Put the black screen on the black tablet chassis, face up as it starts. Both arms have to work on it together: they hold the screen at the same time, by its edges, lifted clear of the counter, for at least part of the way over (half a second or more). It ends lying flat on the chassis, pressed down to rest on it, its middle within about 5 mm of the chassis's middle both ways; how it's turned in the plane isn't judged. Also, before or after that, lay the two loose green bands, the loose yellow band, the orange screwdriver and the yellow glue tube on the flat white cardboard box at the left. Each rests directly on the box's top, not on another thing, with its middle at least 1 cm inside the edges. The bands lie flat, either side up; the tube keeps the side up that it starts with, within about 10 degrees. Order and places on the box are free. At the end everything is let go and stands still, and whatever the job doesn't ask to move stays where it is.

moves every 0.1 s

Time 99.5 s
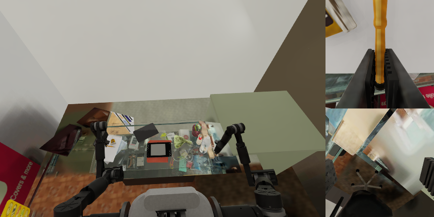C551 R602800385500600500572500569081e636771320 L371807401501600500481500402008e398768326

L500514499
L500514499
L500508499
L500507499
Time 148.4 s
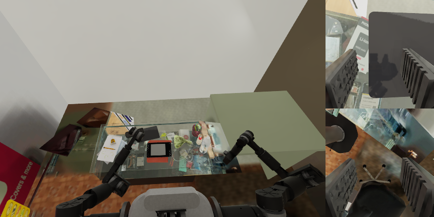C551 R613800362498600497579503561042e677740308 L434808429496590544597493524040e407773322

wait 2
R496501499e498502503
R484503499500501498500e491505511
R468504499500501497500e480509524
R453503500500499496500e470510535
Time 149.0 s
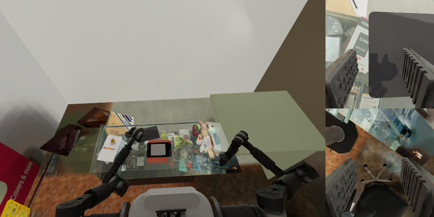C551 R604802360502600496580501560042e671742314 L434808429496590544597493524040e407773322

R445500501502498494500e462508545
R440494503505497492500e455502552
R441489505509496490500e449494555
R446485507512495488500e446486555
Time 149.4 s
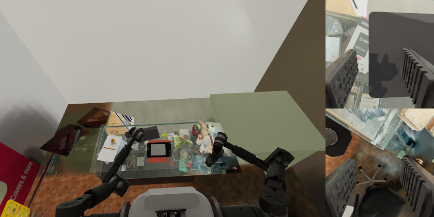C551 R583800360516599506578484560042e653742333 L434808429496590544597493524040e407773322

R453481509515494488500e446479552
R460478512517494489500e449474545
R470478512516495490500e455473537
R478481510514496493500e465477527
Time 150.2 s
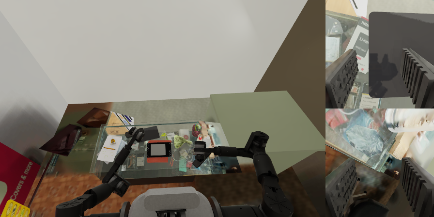C551 R567790365530589534569455556042e629730352 L434808429496590544597493524040e407773322

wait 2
R495502504501501502500e498502500
R480507515504502506500e492506501
R461511531507505511500e483511501
R443515544510507516500e475517501
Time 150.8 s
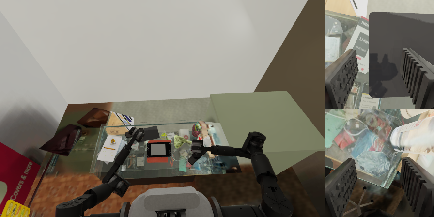C551 R558793372524589538575458551042e626732352 L434808429496590544597493524040e407773322

R431516555512508520500e468522500
R425515562514508522500e463525498
R423513567515509522500e458527496
R425511567515508521500e454528493
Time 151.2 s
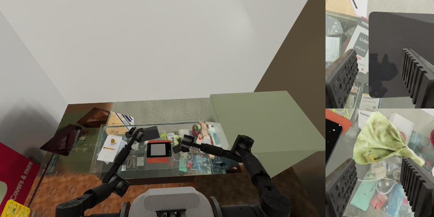C551 R523798402498582557593479532042e610743350 L434808429496590544597493524040e407773322

R430510563515507520500e454527490
R437510556514505518500e455525488
R444512547512503515500e456523486
R452514536510502513500e459520485
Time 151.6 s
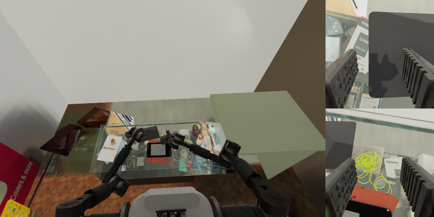C551 R497801425483566573597499523042e592752345 L434808429496590544597493524040e407773322

R459514525508501510500e464516485
R467514516506500507500e470513487
R475512509504499505500e478509490
R485509504502499503500e487505494
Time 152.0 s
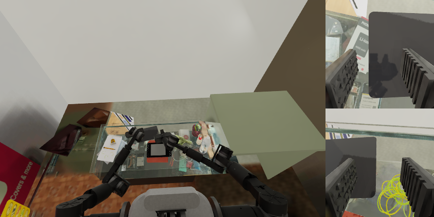C551 R485806432477557578597507524042e581757340 L434808429496590544597493524040e407773322

R494504501e495502497
hold
hold
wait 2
R499501502 L499502501
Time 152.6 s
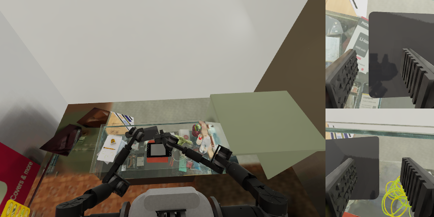C551 R484806432476557579597507524042e580757339 L434808429496590544597493524040e407773322

R498503504 L499503501
R496505507 L499505503
R495507509 L499506504e486496507
R494506511 L499506504e483495509
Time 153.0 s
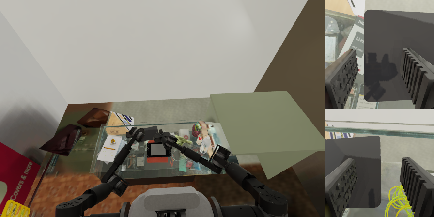C551 R483809435476557578597508524042e577756339 L435810430497590544597492524040e405772323

R494505511 L495505505
R494504509 L497504504
R495504508 L499504503
R495504508 L500504503e491496506
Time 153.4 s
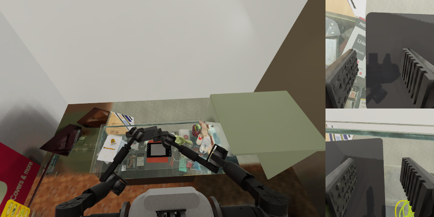C551 R480811438476557578597508524042e572754339 L435812432497590544597492524040e402771325

R495504507 L500504503e489495506
R496503506 L497503504
R496503506 L498503503
R497503505 L499503502
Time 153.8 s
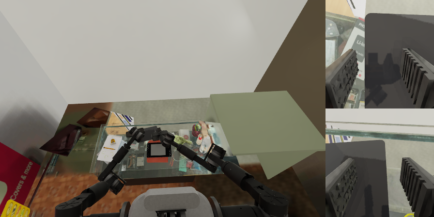C551 R479813441476557578597508524042e568752339 L434813433496590544597492523040e400770326

R497503504 L499503502
R498503504 L499503502
R498502504 L499502501e492496504
R499502503 L500502501e491496505
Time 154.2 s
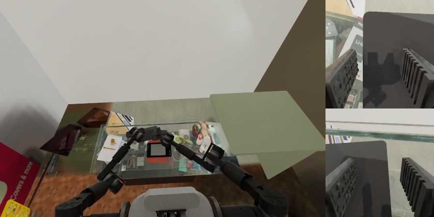C551 R478814443476557578597508524042e565750339 L434814433497590544597492524040e399769327

R499502502 L498502502
R499502502 L499502501
R498502502 L499502500
R498503501 L499503500
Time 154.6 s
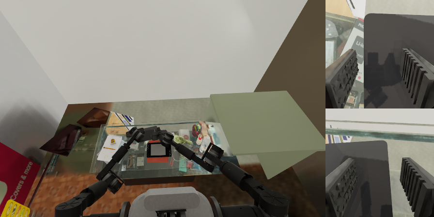C551 R477815443476557578597507524042e564749339 L434815434496590544597492523040e398769327

R499502501 L500503500
R499502501 L500502501
L500502501e495497503
R500502500 L500502500e494498503
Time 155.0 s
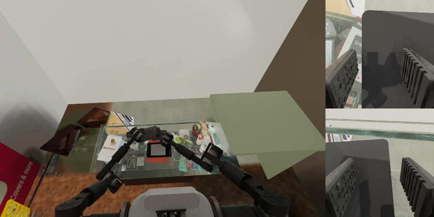C551 R477816444476557578597507524042e562749339 L434816434497590544597492523040e397769327

R500502500 L498502500
R500503500 L499502500
R500503500 L500502500
L500502500
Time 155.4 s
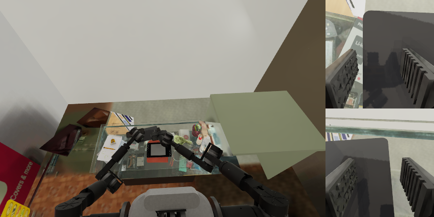C551 R477817444476557579597507524042e562749339 L434816434496590544597492523040e396768328

R500501500 L500502500
R500502500 L500502500
R500503500 L500503500
R500502500 L500503500
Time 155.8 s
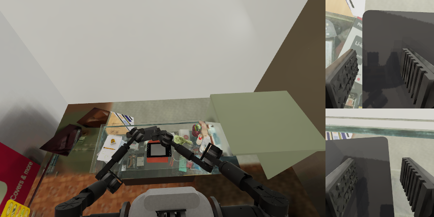C551 R477817444476557579597507524042e562749339 L434817434497590544597492523040e396768328

hold
Le496498502
Le496498502
hold
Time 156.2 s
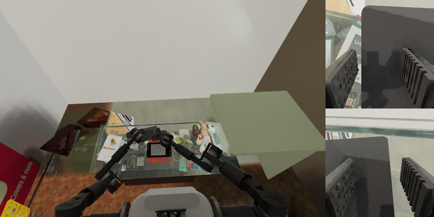C551 R477817444476557579597507524042e561749339 L434818434497590544597492524040e395768328

hold
hold
R500501500 L500500500
R500502500 L499501501
L499501502
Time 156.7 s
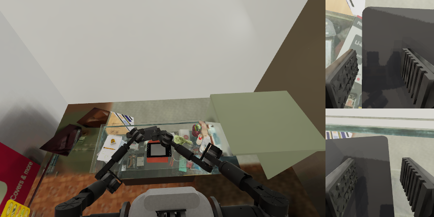C551 R477818444476557579597507524042e561749339 L434818434496590544597492524040e395768328

R500502500 L500502501
R500502500
L500501500
R500502500 L500502500
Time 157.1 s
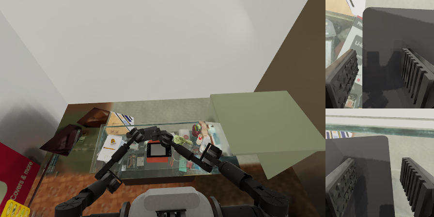C551 R477818444476557579597507524042e561748339 L434819434496590544597492524040e395768328

hold
hold
hold
hold
R500500500500500500493
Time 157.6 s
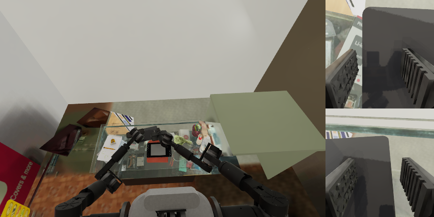C551 R477818444476557579597507525040e560748338 L434819434496590544597492524040e395768328

R500500500500500500493
R500501500500500500491 L500500500500500500492
R500501500500500500493 L500500500500500500492
R501499499500500500491 L500501500500500500492
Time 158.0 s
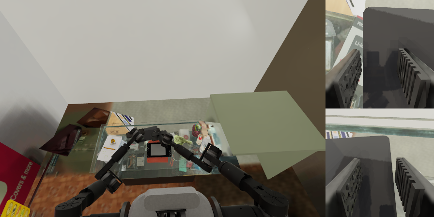C551 R477818444476557579597507524030e561748338 L434819434496590544597492523032e395768328

R500499499500500500493 L500501500500500500494
L501500500
L502500500
L503500501
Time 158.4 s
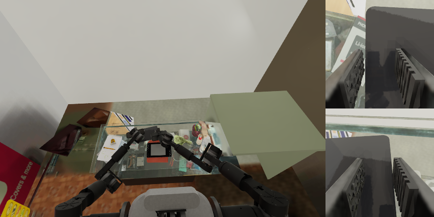C551 R477818444476557579597507524027e561749339 L433819435496590544597493524029e395768328

L503500501
R500499500500500501500 L503499500
R500497500499500502500 L503498500
R499497500499500503500 L503497500500500499500e495498502
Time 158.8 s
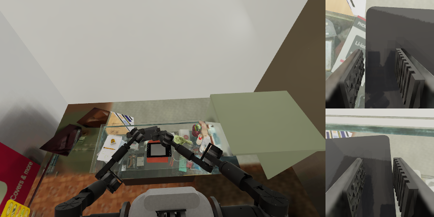C551 R478818444476557578597508524026e562749339 L434819435496590544597493524029e396768328

R499496500 L503497500e494498502
R499495500 L500496501
R497493500 L501495501
R497491500500500503500e505505498 L501493501501501497500
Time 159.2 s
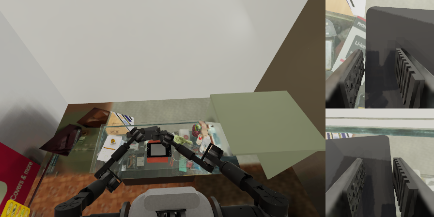C551 R478816444475557578597510523026e564750339 L434817435497590544597492524029e394767329

R499490500499500504500e509507499 L501492500501501496500
R500491500499500505500 L500491500501500496500
R499490500500500505500 L501491500501500496500
R499490500500500504500 L500491500501500496500
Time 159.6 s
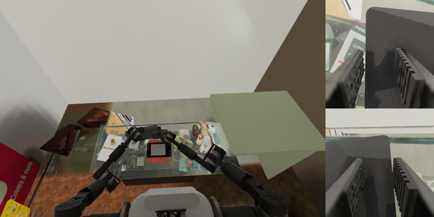C551 R478813444472557578596515523026e567752339 L434813435502589546596486523029e392767328

R500490500499500504500 L500491500501500496500
R500493500 L501495500
R500497501
hold
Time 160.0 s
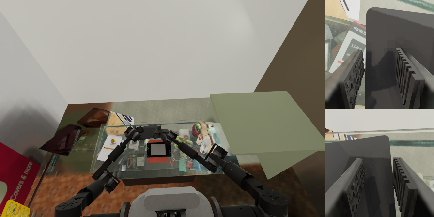C551 R478811444471556577596518523026e569752340 L434811435504588547596484523029e391768328

R498499500
R498498499
R499498499
hold
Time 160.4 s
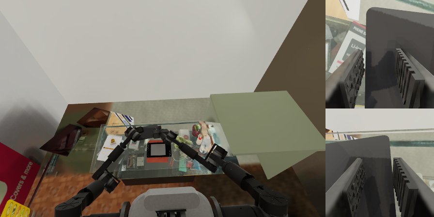C551 R478811444471556577596518523026e569752340 L434811435504588547596484523029e391768328

R498499500
R498499500
R498499500
R499498500
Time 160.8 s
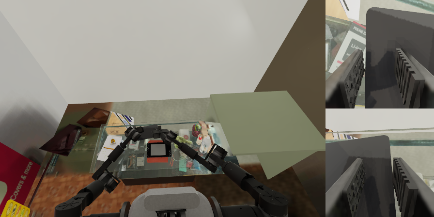C551 R478811444471557577596518523026e569752340 L434811435504588547596484523029e391768328

R498498499
R498498500
hold
R499498500
R499499499
R499499498 L500500499
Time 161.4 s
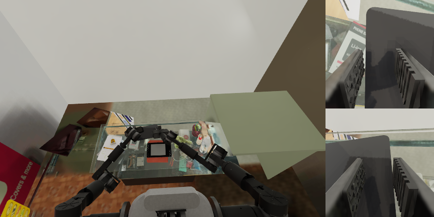C551 R478811444471557577596518523026e570753340 L434811435504588547596483523029e391768328

R499498497 L501500497
R501498493 L502499495
R502498491500501500500 L502499492500501500500
R503498488500502500500 L503499490
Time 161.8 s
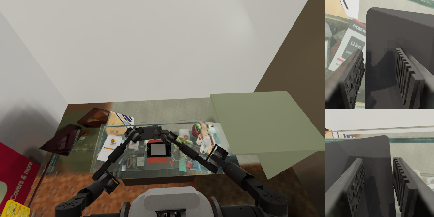C551 R479810442472557578596518522026e572755339 L435811433505588547596483522029e391769327

R503498486 L504499489500502500500
R502498490 L503499492
R503498490500501501495 L502499492500501500495
R503498488500502501495 L503499490500501500495
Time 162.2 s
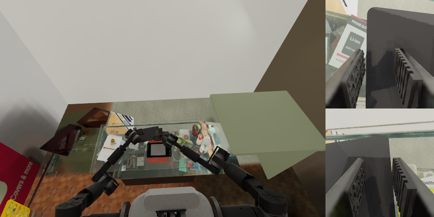C551 R481810437473557578596518520025e575758337 L436810429505588546597483520027e390771325

R503499486 L504500489500502500500
R504499486500501500495 L505500489
R505499486500502500495 L505500489500502500500
R504498486 L505500489
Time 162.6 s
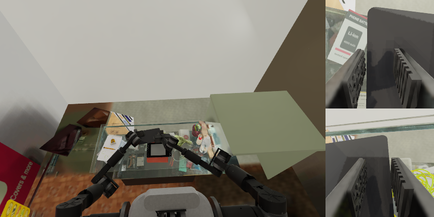C551 R484809432476557579597518517023e578761335 L438810425506588546597483518026e389772323

R502498489 L503500491
R504499490501501501500 L504500491500502499494
R505499488501502501506 L505500490500502499494
R505500486e509504498 L505500489500502500500
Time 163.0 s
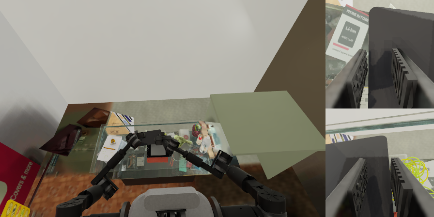C551 R486809427477556580597518515022e581764333 L440810421508588546597483516023e389774320

R504499488500501500500e508502500 L505500491
R505499489500501500505 L505500491500501500495
R504499487 L506500490500502500500
R506500487500501500500 L507501489
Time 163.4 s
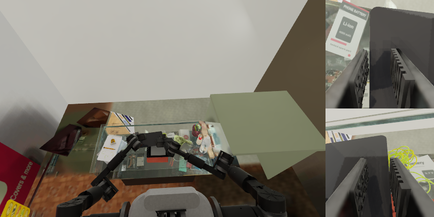C551 R489809423479556580597518513020e585766333 L442809417509588546598483514021e389776319

R506499488500502500500 L506501490
R505499488500502501505 L506501491499502500500
R505499487 L507501491
R507500487500501500500 L508500490500502500500
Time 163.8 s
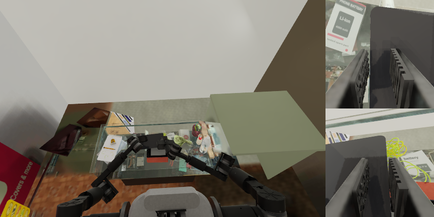C551 R492809418481556581598518511018e588768331 L445810413510589545598483512020e389777317

R507500488 L507500490
R506500488500501501505 L507501491500502500494
R507501488500502501500 L508501491500502500494
R507501487 L508501491
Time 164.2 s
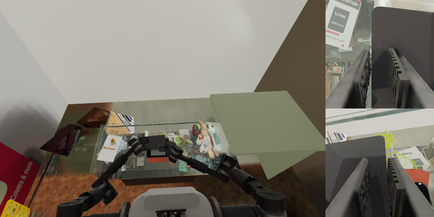C551 R496809413483556581598518508016e590770329 L448810410511589545598484509017e389778316

R505500489 L507501492500501500500
R506500489500501500500 L508502492500502499495
R507501489500502500500 L508502491500502499495
R507501489 L508502491
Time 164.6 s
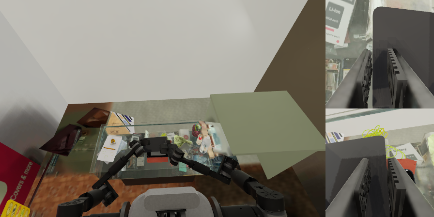C551 R499809409484556581598518507016e593772327 L451810407512588545598483507015e390779314

R505500491500501501500 L507501493500501500500
R505501492500501501504 L507501494
R505501491 L506501494500502500500
R505500492500501500500 L506501494
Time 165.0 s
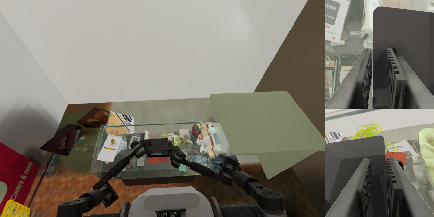C551 R502810406485556582598518505014e596774325 L453811404513588545598483505014e391780313

R504500493 L506501495
R503500494 L505501495
R503500494500501501500 L505501496500501500495
R503500495 L505501496500501500505
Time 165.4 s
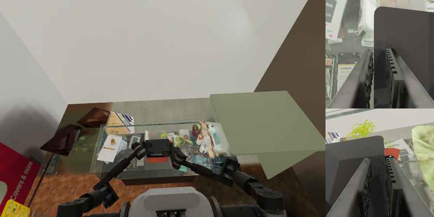C551 R504810404487556582598518503013e597775324 L455811403513588545599483504012e392781312

R502500495 L504501497
R502500496 L504501497
R502500496 L504500497500501500500
R502500496 L504501497
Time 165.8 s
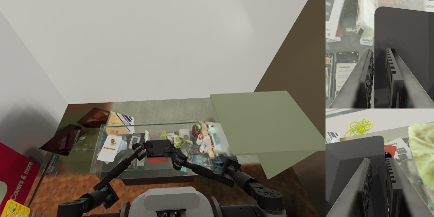C551 R505810402487556582598519503013e598775323 L456811402513588545599484504012e392781312

R501500497500501500500 L503501498
R500500498 L502500498
R499499498500500501505 L502500499
R500499497 L503500499
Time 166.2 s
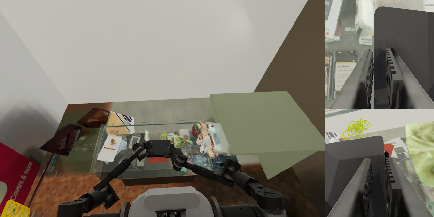C551 R506811402488556582598518502012e598776323 L457811401513588545599484503012e392781312

R501499497 L503501498
R500499498 L502501498500501499500
R500500498 L502500498
R500500497 L502500498
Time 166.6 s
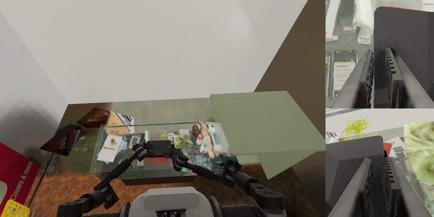C551 R507811401488556582598519502012e599776322 L457812401514588545599483503012e392782311

R500500497 L503501498
R501499498 L503501499
R500499498500501500500 L502500499
R500499498 L502500499
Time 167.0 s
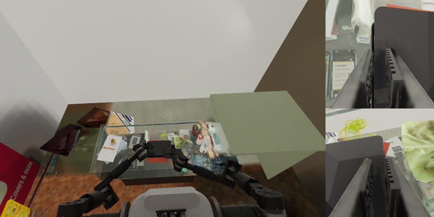C551 R507811400489556582598518501012e600776322 L458812400514588545599483502012e393782311

R499500497 L502500498
R500500498 L502500498500501500500e506502497
R500499498 L502500499e506502497
L502500499
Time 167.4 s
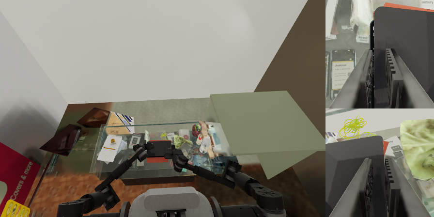C551 R508811400489556582598518501012e600776322 L459812400514588545599483502012e394782310

L501500500
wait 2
R498500499500500499500 L499501499500500501500
R498501499500500497500 L497502499500500503500
R497501499 L498502499
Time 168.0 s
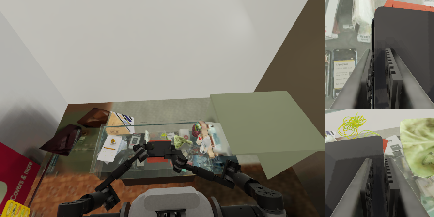C551 R508812399490556582599516501011e599776322 L458812399513589544599485502011e394782310

R497501499500499499500 L499501500500500502500
R497502499500500498500 L498502500
R497502499500500497500 L498503499500500502500
R496501499500499497500 L498502499500500503500
